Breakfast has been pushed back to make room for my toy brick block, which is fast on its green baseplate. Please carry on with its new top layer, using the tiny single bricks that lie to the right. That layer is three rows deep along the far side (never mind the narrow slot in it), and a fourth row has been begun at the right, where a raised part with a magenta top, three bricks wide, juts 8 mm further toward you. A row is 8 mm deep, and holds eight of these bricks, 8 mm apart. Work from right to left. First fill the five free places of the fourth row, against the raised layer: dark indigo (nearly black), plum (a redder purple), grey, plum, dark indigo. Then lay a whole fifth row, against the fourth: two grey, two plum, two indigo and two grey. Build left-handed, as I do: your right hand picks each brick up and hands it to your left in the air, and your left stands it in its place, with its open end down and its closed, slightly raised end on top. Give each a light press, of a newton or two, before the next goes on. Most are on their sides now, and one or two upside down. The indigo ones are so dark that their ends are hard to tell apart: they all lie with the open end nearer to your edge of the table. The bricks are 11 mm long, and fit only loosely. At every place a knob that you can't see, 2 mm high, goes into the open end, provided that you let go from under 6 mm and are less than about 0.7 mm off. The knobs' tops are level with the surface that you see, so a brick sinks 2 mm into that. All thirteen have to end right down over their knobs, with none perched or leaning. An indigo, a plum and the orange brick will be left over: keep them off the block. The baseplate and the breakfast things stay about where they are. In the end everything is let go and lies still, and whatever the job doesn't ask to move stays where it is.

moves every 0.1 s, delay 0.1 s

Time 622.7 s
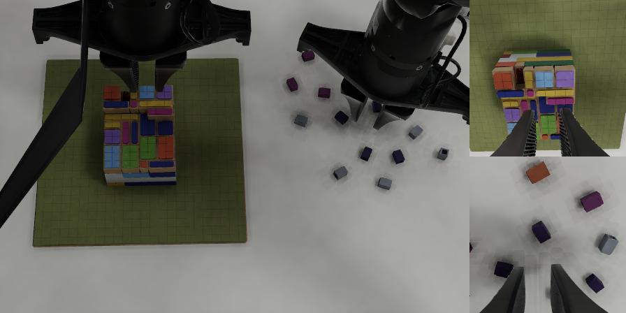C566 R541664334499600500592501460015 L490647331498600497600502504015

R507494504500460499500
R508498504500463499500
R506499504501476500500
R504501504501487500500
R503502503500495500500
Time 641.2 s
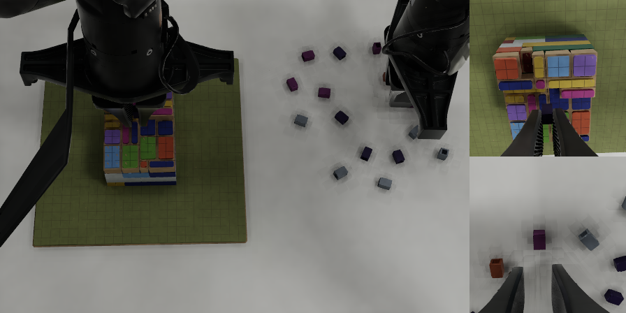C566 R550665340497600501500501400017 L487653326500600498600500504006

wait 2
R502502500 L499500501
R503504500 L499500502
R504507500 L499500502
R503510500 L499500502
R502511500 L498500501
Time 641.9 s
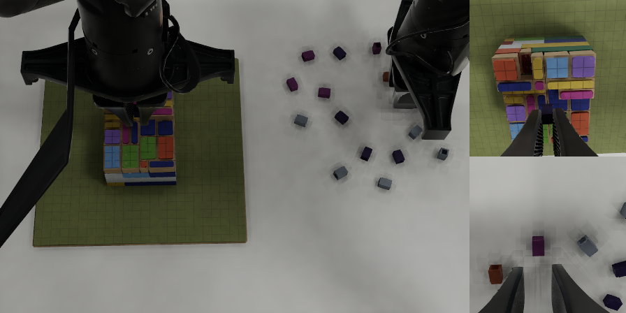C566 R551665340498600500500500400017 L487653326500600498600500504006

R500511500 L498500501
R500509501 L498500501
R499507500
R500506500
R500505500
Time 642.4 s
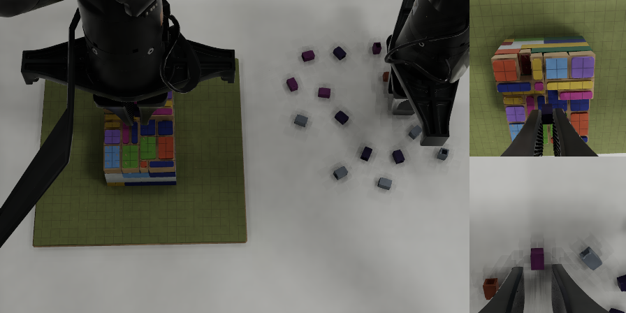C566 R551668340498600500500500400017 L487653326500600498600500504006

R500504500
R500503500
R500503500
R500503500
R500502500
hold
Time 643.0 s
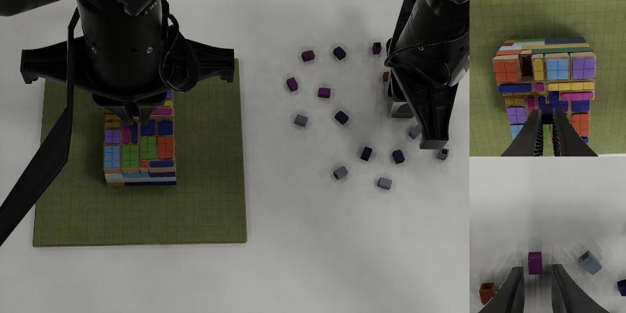C566 R551669339498600500500500400017 L487653326500600498600500504006

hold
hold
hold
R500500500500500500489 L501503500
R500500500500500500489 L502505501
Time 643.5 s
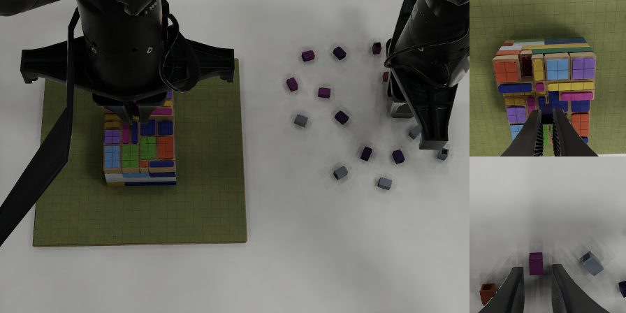C566 R551669339497600500500500400013 L487653326500600498600500504006

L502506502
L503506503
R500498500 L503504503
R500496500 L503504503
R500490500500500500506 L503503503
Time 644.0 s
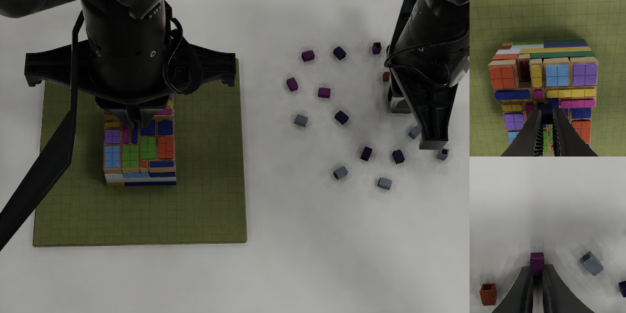C566 R551669339497600500500500400006 L487655327500600497600501504006

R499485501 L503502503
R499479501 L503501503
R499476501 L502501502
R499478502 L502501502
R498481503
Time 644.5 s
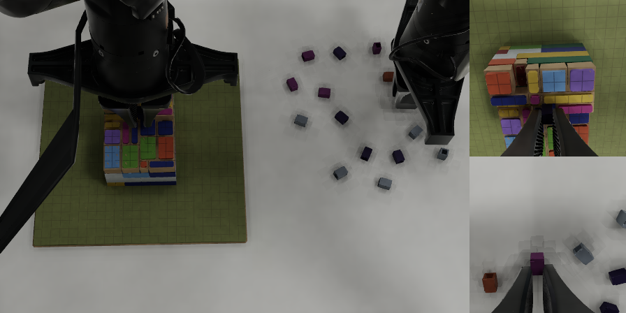C566 R552665339498600500500500400006 L488656327500600498600500504006

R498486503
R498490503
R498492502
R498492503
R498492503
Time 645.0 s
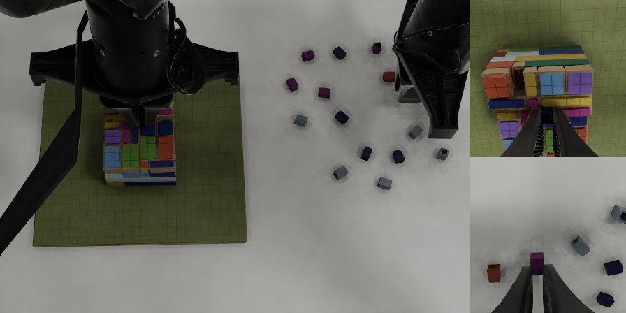C566 R552663339498600500500500400006 L488656328500600498600500504006

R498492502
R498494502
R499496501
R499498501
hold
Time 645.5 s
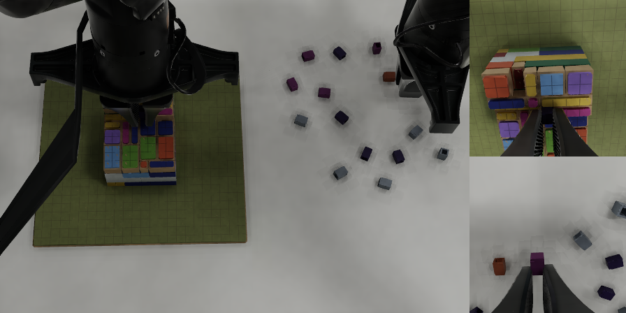C566 R551661340497600501500501400006 L488656328500600498600500504006

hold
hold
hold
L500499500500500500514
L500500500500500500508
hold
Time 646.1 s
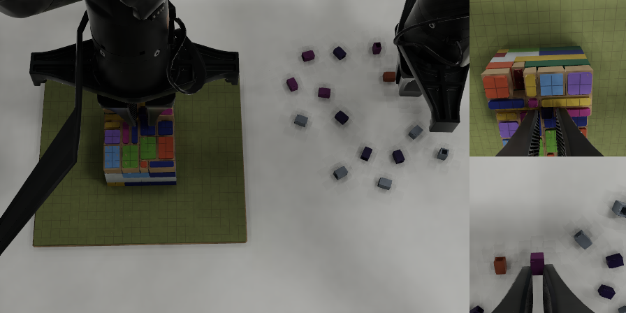C566 R551661340497600501500501400006 L488656328500600498600500504013

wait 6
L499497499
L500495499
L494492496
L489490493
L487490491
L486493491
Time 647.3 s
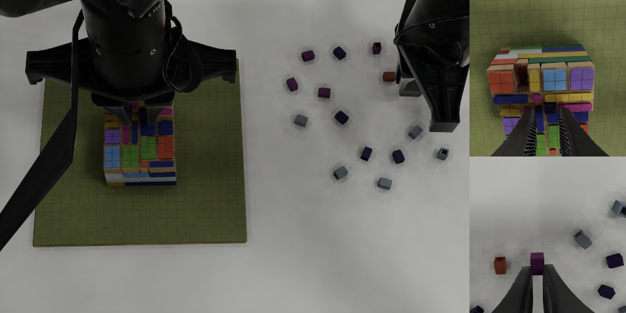C566 R551661340497600501500501400006 L487655327501600499600499504014

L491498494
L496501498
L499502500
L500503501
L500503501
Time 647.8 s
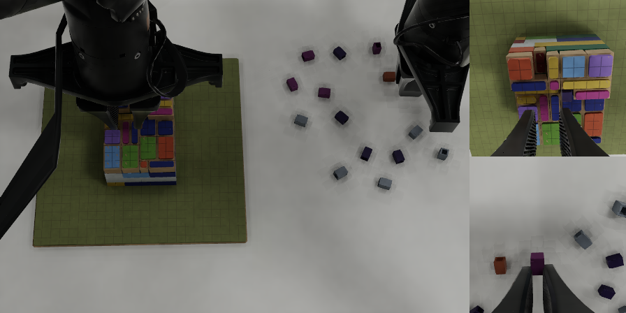C566 R551661340497600501500501400006 L485654326500600498600500504014

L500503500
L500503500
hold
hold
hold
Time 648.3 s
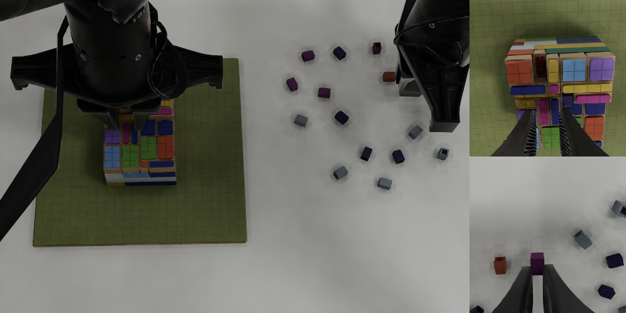C566 R551661340497600501500501400006 L485655326500600498600500504014

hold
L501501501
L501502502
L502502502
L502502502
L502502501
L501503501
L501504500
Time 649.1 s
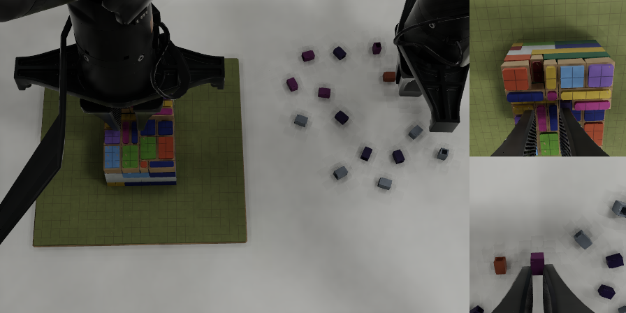C566 R551661340497600501500501400006 L485656326500600498600500504014

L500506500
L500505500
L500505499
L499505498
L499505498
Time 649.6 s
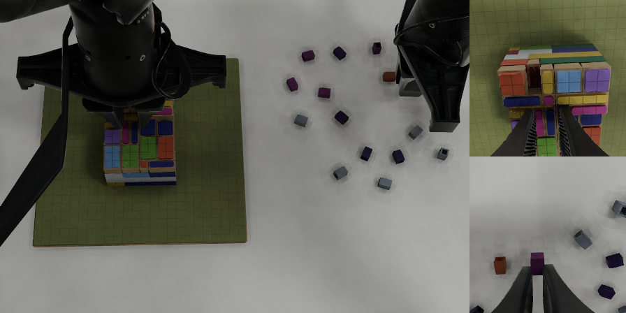C566 R551661340497600501500501400006 L486657327501600499600499504014

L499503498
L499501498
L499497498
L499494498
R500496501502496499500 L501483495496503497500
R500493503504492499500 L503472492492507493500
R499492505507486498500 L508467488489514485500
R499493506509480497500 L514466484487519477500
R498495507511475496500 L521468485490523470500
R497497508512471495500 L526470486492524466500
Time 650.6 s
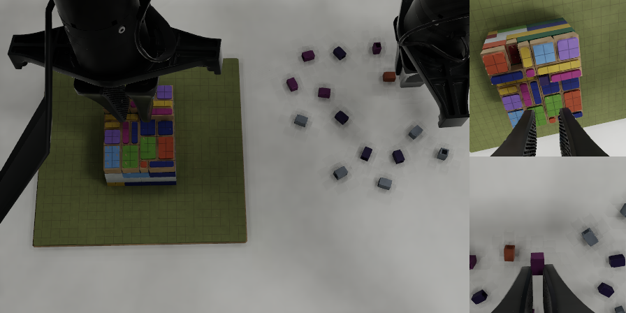C566 R551658341498600506513507401006 L488649325516598487598482490014

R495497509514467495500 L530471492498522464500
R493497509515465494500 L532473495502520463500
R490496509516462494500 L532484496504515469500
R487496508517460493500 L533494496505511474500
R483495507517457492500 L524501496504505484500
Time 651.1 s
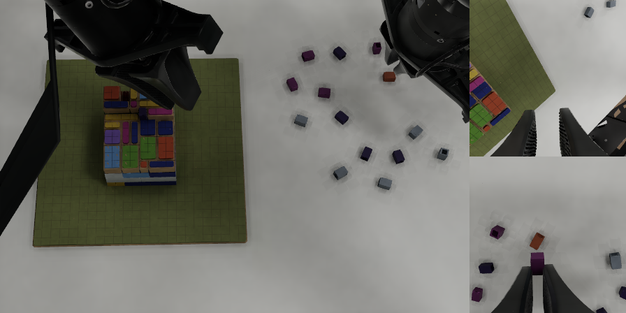C566 R548657345497597523554521419006 L499641324553582477574442466014

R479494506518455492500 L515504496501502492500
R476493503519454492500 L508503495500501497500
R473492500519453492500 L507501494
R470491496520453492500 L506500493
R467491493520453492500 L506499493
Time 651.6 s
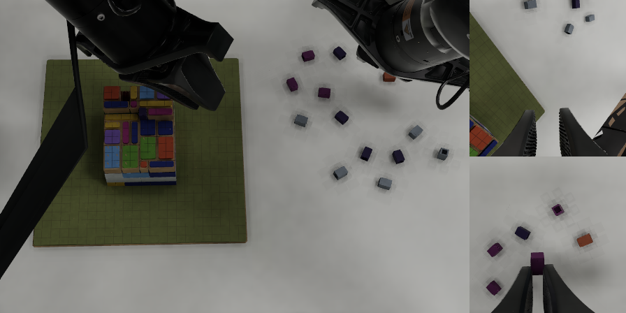C566 R540655345486590540591528469006 L503643325560578479568437462014

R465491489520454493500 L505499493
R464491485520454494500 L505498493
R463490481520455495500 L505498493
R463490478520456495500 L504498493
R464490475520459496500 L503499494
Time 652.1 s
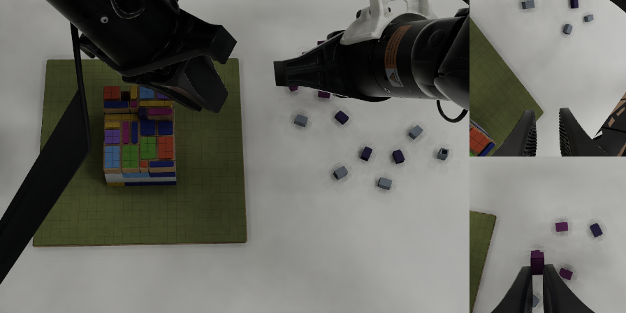C566 R527652340466581547592520533006 L504644324560577479568437462014

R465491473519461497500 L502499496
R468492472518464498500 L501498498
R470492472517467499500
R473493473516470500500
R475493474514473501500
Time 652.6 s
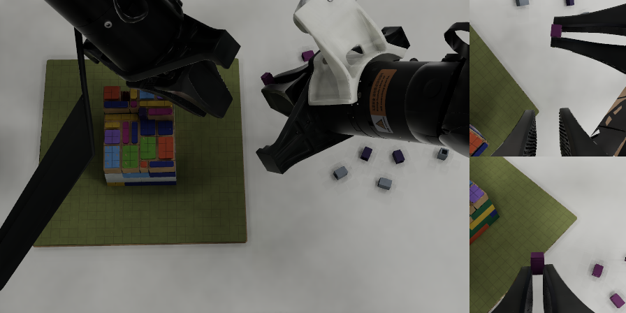C566 R516649330446572543565504576006 L504644323560577478567436462014

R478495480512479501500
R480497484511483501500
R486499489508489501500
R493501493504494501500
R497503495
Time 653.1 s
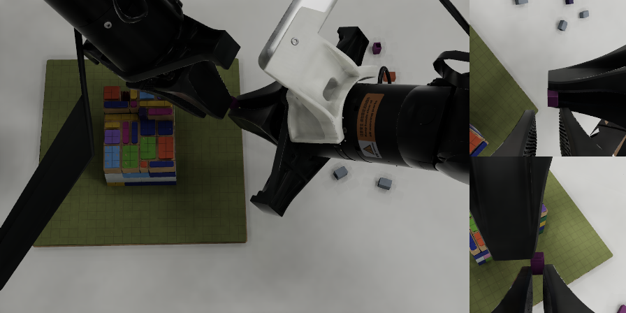C566 R509647325436566539545491589006 L504643323560577478567436462014

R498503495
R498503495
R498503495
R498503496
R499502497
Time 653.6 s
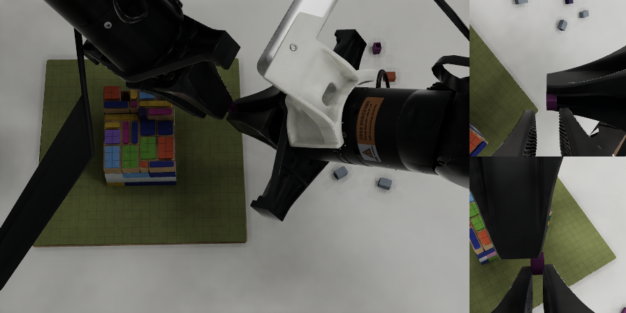C566 R509648324435566539544491589006 L504643323560577478567436462014

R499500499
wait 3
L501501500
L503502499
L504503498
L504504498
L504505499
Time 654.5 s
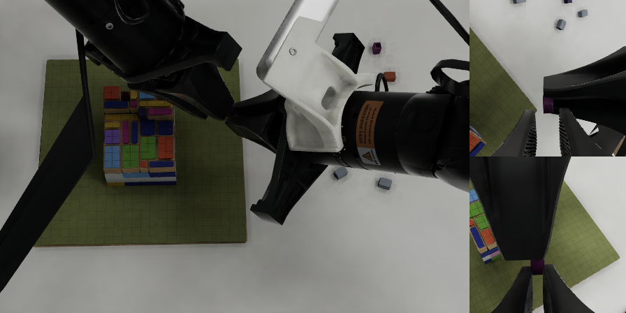C566 R509648323435565538543491590006 L505643323560576477567436462014

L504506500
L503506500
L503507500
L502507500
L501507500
